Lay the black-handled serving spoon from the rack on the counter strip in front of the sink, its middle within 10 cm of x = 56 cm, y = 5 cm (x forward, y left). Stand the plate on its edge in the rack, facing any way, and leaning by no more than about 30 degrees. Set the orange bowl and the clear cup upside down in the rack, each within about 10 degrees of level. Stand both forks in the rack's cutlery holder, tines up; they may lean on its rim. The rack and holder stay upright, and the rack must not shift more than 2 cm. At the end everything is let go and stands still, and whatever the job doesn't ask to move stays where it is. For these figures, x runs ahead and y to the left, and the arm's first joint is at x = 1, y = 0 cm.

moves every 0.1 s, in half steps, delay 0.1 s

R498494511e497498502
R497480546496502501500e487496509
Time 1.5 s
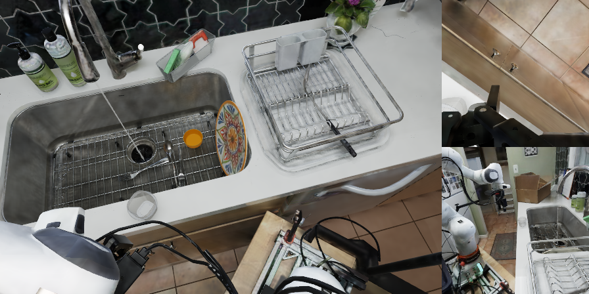C562 R442659260511599502436508424088e544562218

R499458600491506504500e470492520
R507432672486510507500e452486536
R534410744483514507500e434484553
R534428698487512502500e441486548
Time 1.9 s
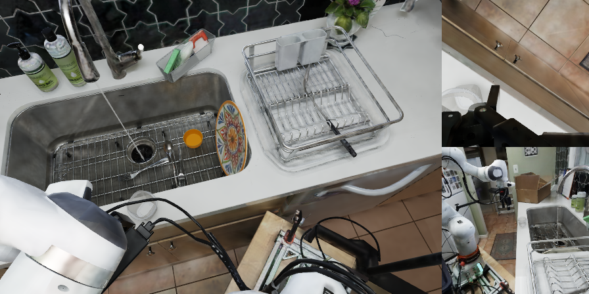C562 R442654273506600498433503426088e543562220

R572424732487514502500e435486561
R624420765489516502500e434490577
R607434708493512500500e448492562
R671426742493516500500e448496577
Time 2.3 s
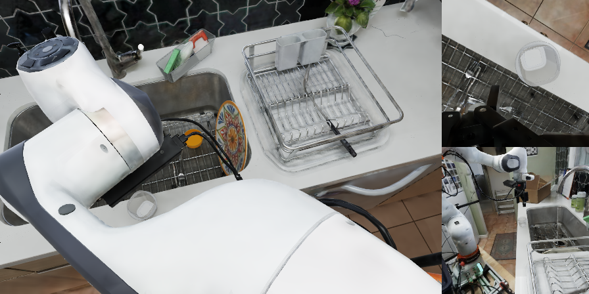C562 R454643308501600492426495433088e536560227

R623448658495510496500e460498559
R695436689496514498500e462500572
R647452632497510495500e471502556
R730438658498516494500e475504573
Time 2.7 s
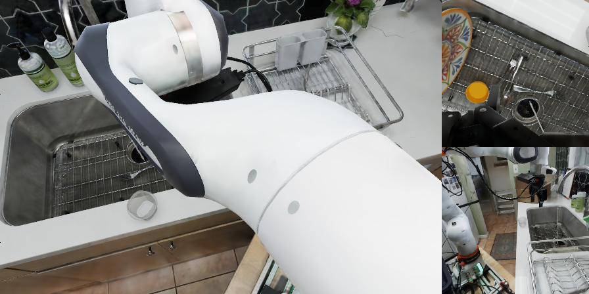C562 R478635336497600490420492441088e532560235

R672454610498510494500e479504558
R746440617499514491500e483508570
R800430602499518488500e491512579
R741442575498514489500e490510567
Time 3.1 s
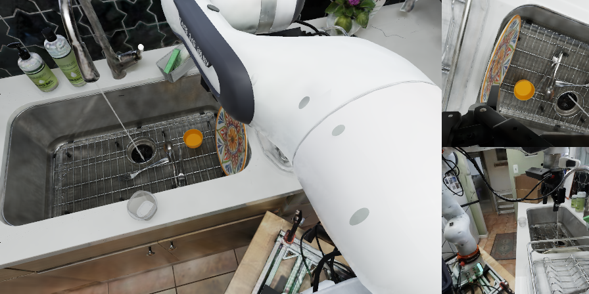C562 R510628354497600492415493448088e531560242

R759436552497516488500e497512570
R742438528495514486500e499514569
R725438513494512485500e499514566
R675450504495508486500e500514556
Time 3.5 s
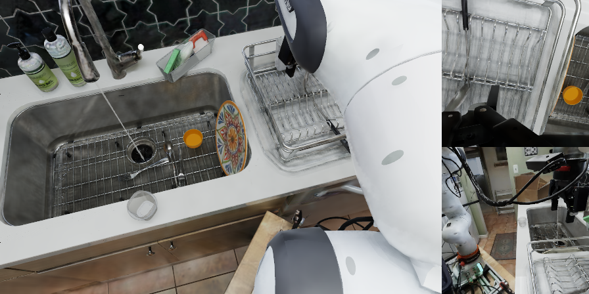C562 R549620362500600493410497457088e532561248

R603466502495502489500e497510541
R544478504494498492500
R513486505495496493500
R508490504494496495500
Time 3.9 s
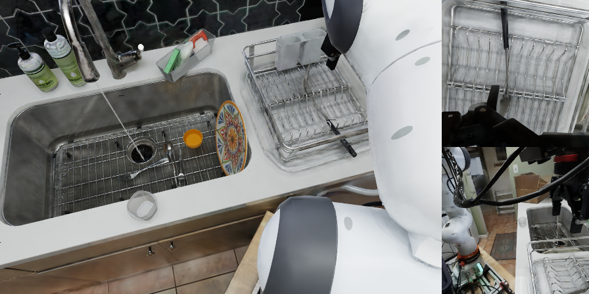C562 R566616362502600492408499461088e533562252

R507490500495496496500
R507488500495496496500
R509488499
R507492500
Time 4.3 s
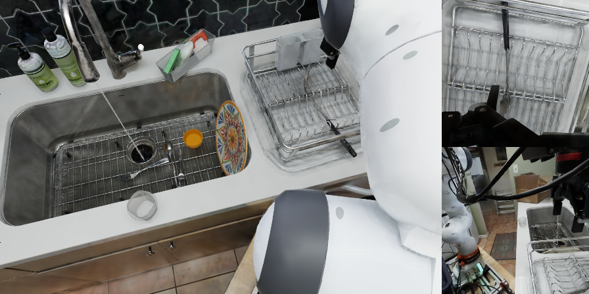C562 R566615362504600491409500460088e532562254

R507496500
R506500498
R504502499
hold
